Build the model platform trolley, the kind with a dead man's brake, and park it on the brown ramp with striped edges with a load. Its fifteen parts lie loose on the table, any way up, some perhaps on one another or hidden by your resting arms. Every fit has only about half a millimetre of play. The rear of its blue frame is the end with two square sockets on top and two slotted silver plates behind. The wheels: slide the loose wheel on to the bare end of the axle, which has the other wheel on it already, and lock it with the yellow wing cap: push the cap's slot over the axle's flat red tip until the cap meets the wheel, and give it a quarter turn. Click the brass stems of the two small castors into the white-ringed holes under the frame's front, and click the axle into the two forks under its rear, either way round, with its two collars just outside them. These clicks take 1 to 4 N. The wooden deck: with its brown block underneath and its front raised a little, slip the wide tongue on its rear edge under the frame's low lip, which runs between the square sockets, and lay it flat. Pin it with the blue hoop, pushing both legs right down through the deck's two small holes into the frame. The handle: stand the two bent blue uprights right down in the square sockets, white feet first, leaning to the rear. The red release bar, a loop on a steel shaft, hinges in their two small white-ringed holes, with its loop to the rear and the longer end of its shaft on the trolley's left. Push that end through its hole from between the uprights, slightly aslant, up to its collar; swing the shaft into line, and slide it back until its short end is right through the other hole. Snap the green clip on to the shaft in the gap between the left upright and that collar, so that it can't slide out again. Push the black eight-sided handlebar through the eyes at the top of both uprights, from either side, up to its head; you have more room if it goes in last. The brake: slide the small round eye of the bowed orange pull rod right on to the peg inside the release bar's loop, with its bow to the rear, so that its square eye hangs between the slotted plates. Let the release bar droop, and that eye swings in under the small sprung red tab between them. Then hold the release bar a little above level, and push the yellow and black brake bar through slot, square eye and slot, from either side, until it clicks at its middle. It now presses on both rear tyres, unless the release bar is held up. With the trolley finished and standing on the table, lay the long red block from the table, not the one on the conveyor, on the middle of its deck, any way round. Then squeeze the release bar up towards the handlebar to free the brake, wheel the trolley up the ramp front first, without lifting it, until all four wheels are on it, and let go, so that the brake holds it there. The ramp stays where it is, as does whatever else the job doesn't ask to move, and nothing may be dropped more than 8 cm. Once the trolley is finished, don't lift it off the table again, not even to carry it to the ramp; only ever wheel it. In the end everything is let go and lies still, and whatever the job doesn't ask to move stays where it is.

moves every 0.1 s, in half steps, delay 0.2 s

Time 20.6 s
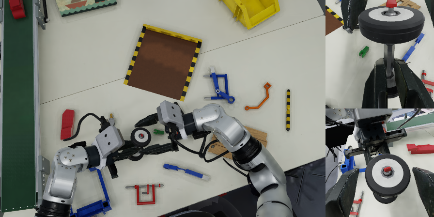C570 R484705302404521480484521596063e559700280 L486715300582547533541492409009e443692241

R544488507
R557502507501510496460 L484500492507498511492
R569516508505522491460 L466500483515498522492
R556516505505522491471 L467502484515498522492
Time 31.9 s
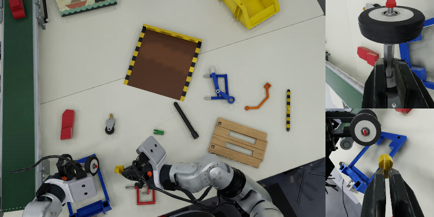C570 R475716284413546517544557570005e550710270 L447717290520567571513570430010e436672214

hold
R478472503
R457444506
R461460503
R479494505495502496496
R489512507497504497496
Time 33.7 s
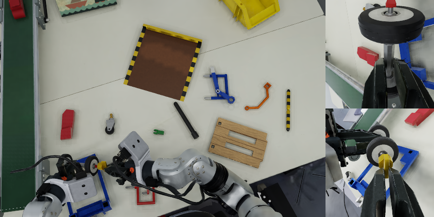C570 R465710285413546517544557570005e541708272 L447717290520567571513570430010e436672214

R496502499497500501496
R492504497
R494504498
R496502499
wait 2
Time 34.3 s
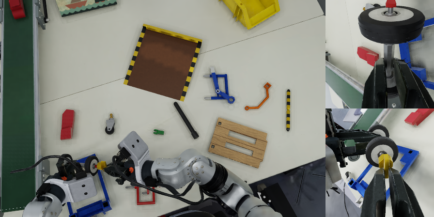C570 R465711285413546517544557569004e541708272 L447717290520567571513570430010e436672214

hold
hold
hold
hold
hold
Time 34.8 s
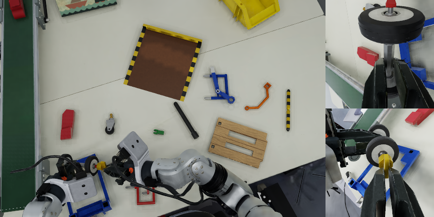C570 R465711285413546517544558569005e541708272 L447717290520567571513570430010e436672214

R500498500498498499496
R499498497
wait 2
R497498501
R493500502
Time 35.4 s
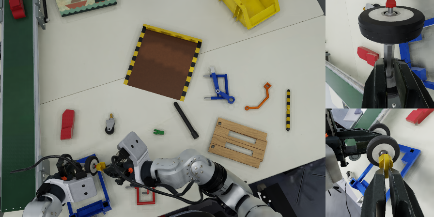C570 R465711285413546516543558569005e541708272 L447717290520567571513570430010e436672214

R490502503
R489504502
R489506502
R489506502
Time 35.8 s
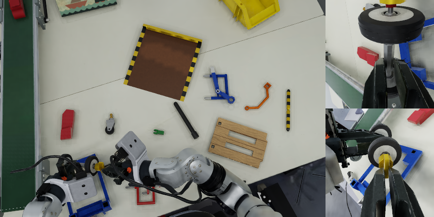C570 R464711285413546516543558569005e540708272 L447717290520567571513570430010e436672214

R489506502
R489506500
R493504502
R496502501
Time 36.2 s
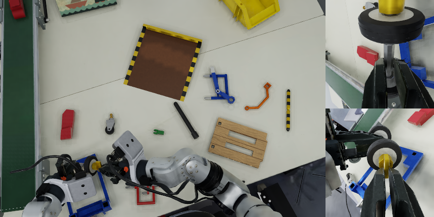C570 R462711285413546516543558569005e539707273 L447717290519568571514570430010e436672214

L504500501
L504500501
L504500499
L504498499
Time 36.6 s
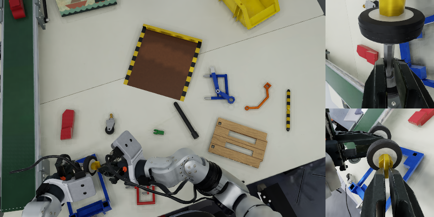C570 R462712286413546516543558569005e538707273 L447717290519568571514570430010e436672214

L504498499
L504498501
L504498499
L504500499
R500500500513492500496 L504498501
R499502502528486499496 L504500501
R499500502539482499496 L506500500
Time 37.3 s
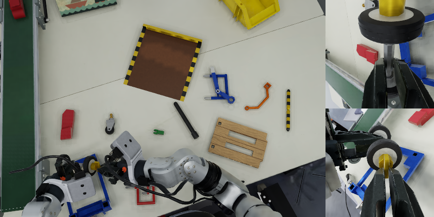C570 R461712286412546516542557570005e539707273 L446717290518568571514570430010e436672214

R499502502541482498496 L506500500
R500502500540482495496 L506500500
R500502500540484495496 L506500500
R502502501540484495496 L506500500
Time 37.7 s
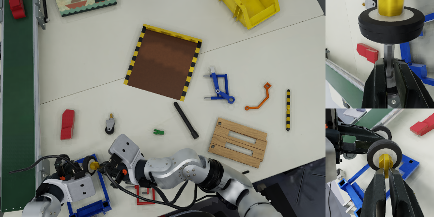C570 R461712286411543516534538586005e541705276 L446717290518568571514570430010e436672214

R502502501542484496496 L508498501
R502500501543484494496 L506498500
R502500501541484493496 L506498502
R501500503541484493496 L506498502
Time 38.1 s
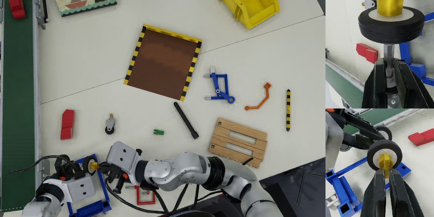C570 R461713287411542518526514596005e543702280 L446718290518568571514570430010e436672214

R501500503540486495496 L506498502
R499500502540486495496 L506496502
R499500502540486495496 L506496502
R501500504540484495496 L506496502
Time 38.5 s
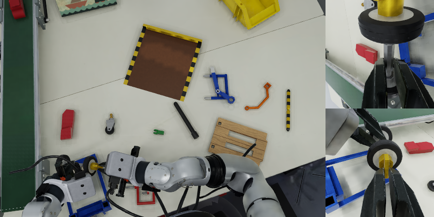C570 R462713287411541519518492598005e544699283 L446718290518568571514569429010e436672214

R501500503540484495496 L506496502
R501498503540484495496 L506496502
R501498504540486495496 L506496502
R501498504540486495496 L506496502
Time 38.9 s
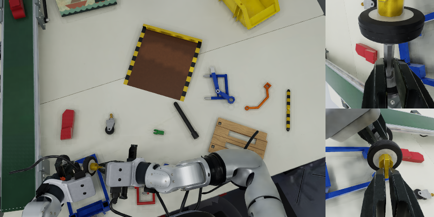C570 R462713288410539520506465593005e545695286 L446718290518568571514569429010e436672214

R501498504539486497496 L506496502
R500498506539486497496 L506496502
R501498504540486495496 L506496502
R500498506542486496496 L506496502
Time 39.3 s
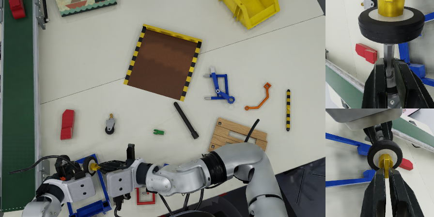C570 R462713288409537521496443582005e545691288 L446718290518569571514569429010e436672214

R500496506542486496496 L506496502
R501496504526490499496 L506496502
R501496504511496500496 L506496502
R501496504 L505494504
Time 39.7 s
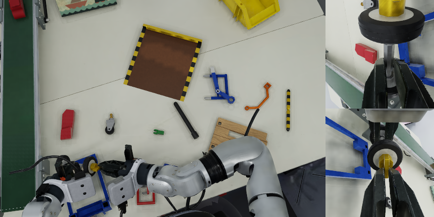C570 R462713289409535521487426566005e544687290 L446718290518569570514569429009e436672214

R500496506 L505494504
R500494506 L505494504
R500494506 L505492504
R500494506 L505494504
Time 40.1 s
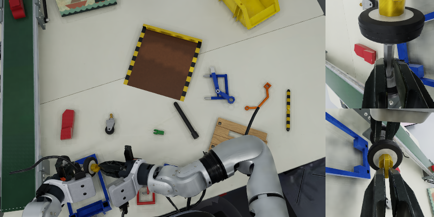C570 R462713289409535520486426566005e545687290 L446718290518569570514569429009e436672214

R500494506 L505494504
R501496504502502501517 L504494506
R499498502500500500517 L504494506
R499496502499500502511 L499494504
R498494506
R498492506
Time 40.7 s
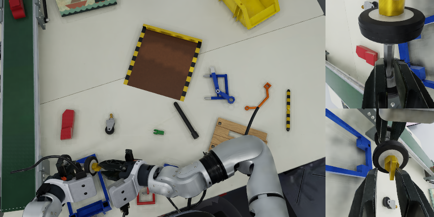C570 R462714288409537519484426566020e545687290 L447718290519568571513570429009e436672214

R497492508
R497492508
R497492508
R497492508
R500492506
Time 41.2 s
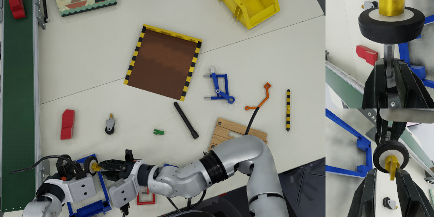C570 R462714288409537519484427566020e545687290 L447718290519568571513570429009e436672214

R512482502
R524472498
R532464492499500502500
R534460493 L487502500499494504492
R524476494488502498513 L478478513497492503492
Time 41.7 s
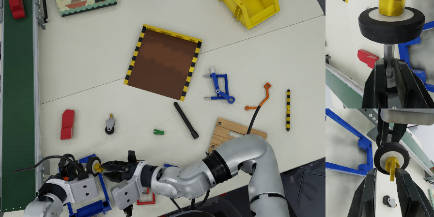C570 R465711286409537517483427566020e547686291 L449717291523567571512570430009e436672215

R511488493476500496513 L479452524497496503492
R504496501476502496507 L483456524
R504500501473502497500 L480458520496496501492
R504502501470502496500 L479450524494496500492
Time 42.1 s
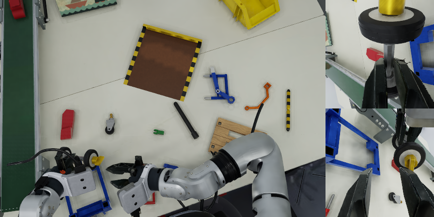C570 R468710282410543511478435573032e549685291 L447709295521566572512571431009e436673217

R503500503475502498500 L480456520
R503498503473502497500 L480456520496496501492
R504500501473502497500 L480456520494496500492
R503500503476504496500 L481456523
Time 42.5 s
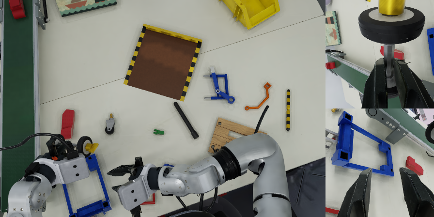C570 R469712279412547502474449582032e550685291 L445701299521567571512571430009e436674221

R503500503472502494500 L480486508493494502492
R503504499466502494500 L484506498493496502492
R504506495460500492500 L489508496
R504504495458500492500 L492506497
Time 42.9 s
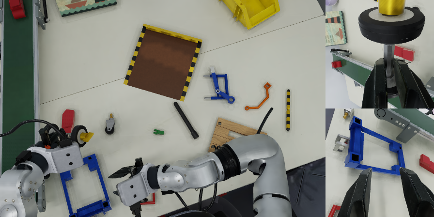C570 R470714277414551493471463588032e551686290 L444694302521567571513570430009e435674225

R503504492458500493500 L496504499
R503504492458500493500e503518492 L496504499
R500500500473502497500 L496504499
R501498504478504496500 L496502499
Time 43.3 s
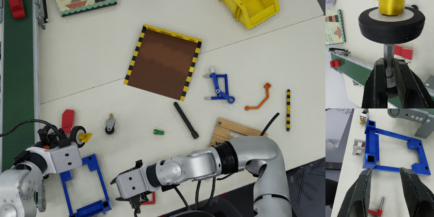C570 R471717272419553476466492594032e551688290 L444695302521568570512570429010e435674225

R503502503477502494500
R504502501472502494500
R504502501472502494500
R502500501472502496500
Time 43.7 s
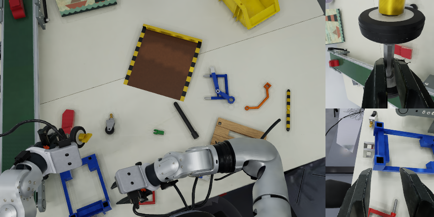C570 R472718270421552467465507593032e551690289 L443695302521568570513569429010e435674225

R501500498472502496500
R499498504482504498500
R499494508492504499500
R498492512
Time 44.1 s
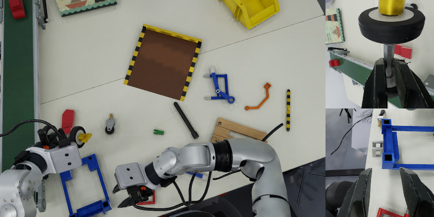C570 R472719268424550458464522591032e550691288 L443695302520568570513569429010e435674225

R500492513
R499492515
R498492512
R499494510
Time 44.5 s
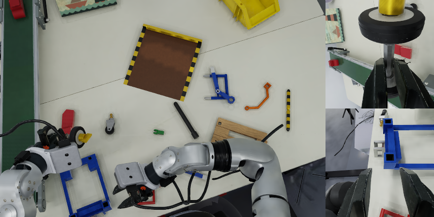C570 R472719268424549458464523591032e550691288 L443695302520568570513569429010e435674225

R500496506
R501498504
hold
hold
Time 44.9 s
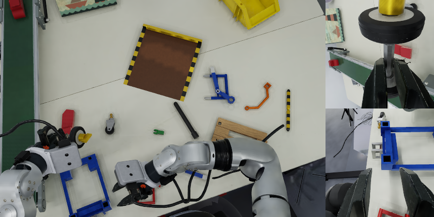C570 R472718269423549459465523591032e549691288 L443695302520568570513569429010e435674225

hold
R482518491
R466538482499500502500
R464544481
R475540487
R480530491
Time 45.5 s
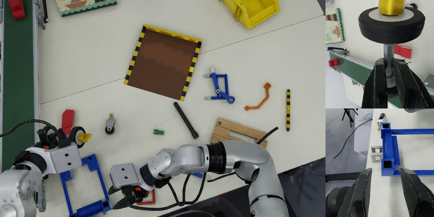C570 R467722266423547458465524591032e546693287 L443695302520568570513569429010e435674225

R483526490
R490518492
R496510494
R499504496500500500467
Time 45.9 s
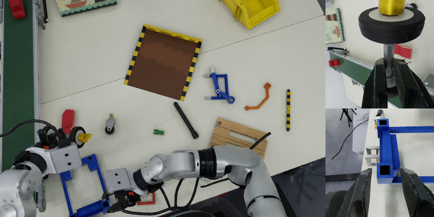C570 R464726266423548459466523591032e543695286 L443695302520568570513569429010e435674225

R500504494500500500467
R499504496500500500482
R501504496500498500483
R501504496500498500483
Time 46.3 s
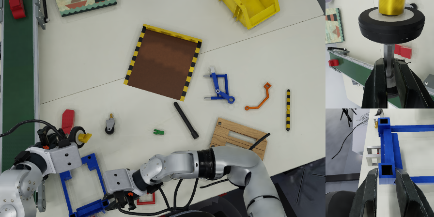C570 R464726266422548459466523591018e543695285 L443695302520568570513569429010e435674225

R501504496
R501486498
R501468498
R501452498
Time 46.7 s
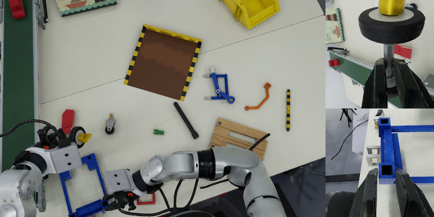C570 R464726265422548459466522591018e543695286 L443695302520568570513569429010e435674225

R498440499
R494448498500500506490
R494466498500500506490
R494480498
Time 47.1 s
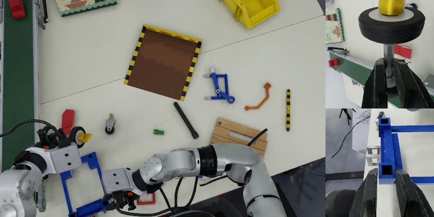C570 R465721265424550459467523591018e543693287 L443695302520568570513569429010e435674225

R494482500500498506490
R494482500498498506490
R494482500498498506490
R493484502
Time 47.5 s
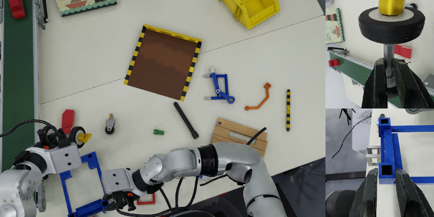C570 R465720265424551459466523591018e543693287 L443695302520568570513569429010e435674225

R496490501
R497494501
hold
hold
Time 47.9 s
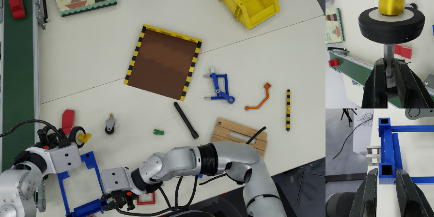C570 R464719265423549459466523591018e543692287 L443695302520568570513569429010e435674225

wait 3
R515488522489508502490
R533476546477516505490
R531478543478516503490
R532472537475512506490
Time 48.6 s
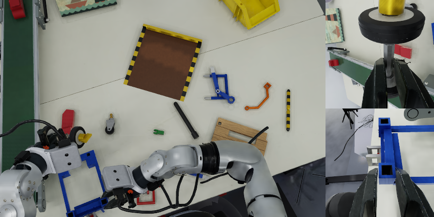C570 R467717270421546461470528592018e545692288 L443695302520568570513569429010e435674225

R535468540470512506490
R531478539475514504490
R530472540473514503490
R535468544470514506490
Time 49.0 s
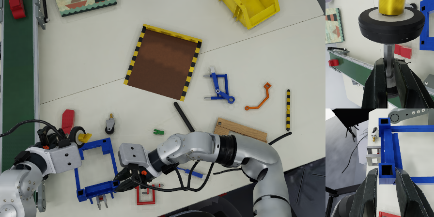C570 R472713276416539462477538589018e553691288 L443695302520568570513569429010e435674225

R533478544475514504490
R534478542473516503490
R537472545469516504490
R534478542474514501490
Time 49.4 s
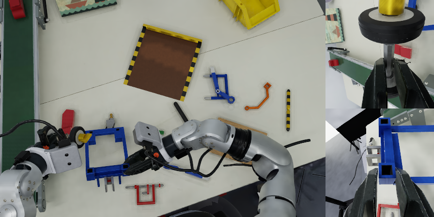C570 R478707284411530465484552584018e559689287 L443695302520568570513569429010e435674225

R536476542471514503490
R539472546467514503490
R534478542471514503490
R536478542471514504490
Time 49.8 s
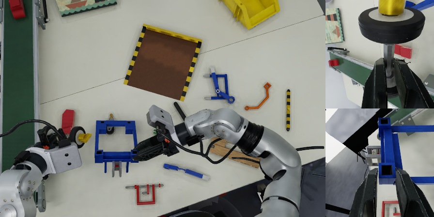C570 R483703292408524469490562578018e562688287 L443695302520568570513569429010e435674225

R538468548470516506490
R535476544473514503490
R535474544473514505490
R540468548468514506490
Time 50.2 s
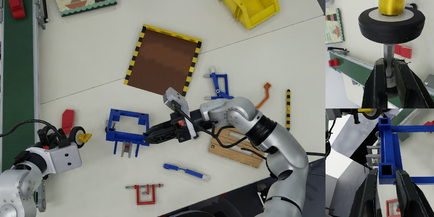C570 R490699302404518477498575566018e565685287 L443695302520568570513569429010e435674225

R536472542473514503490
R538470543473514505490e496492505 L525500507515502505491
R541468546468516506490e491490507 L551500512528506510491
R537474545475514504490 L554498511526508509491
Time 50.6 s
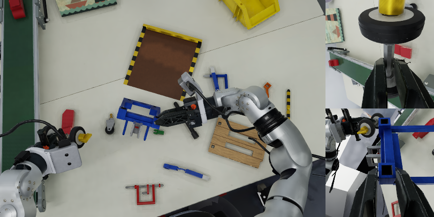C570 R495694310402513483501584554018e565682288 L444696302520567571513570430010e435674225

R539476546473514503490 L557490514530508511491
R544472550469516504490 L560490517536506513491
R538480543471514503490 L553496512530506511491
R524494521481508500490 L557498512532508511491
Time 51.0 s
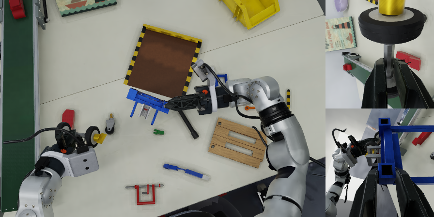C570 R501688319401507492503591542018e564680290 L454696304519555582505582444010e436676223

R512504502490502499490 L565498515538508513491
R506502496 L581500516543510515491
R504500495 L581498516545510518491
R504498495 L579498516545508518491
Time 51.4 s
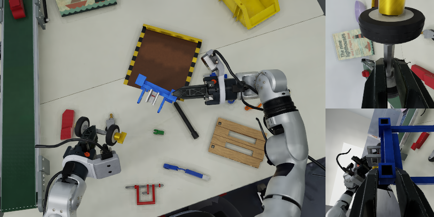C570 R503687322400507495505593535018e562677291 L463696307520540589499591459010e436681225

R504498495 L579496516546508519492
R503500497 L553496506531506513492
L545496505527506514492
L545496505526506511492
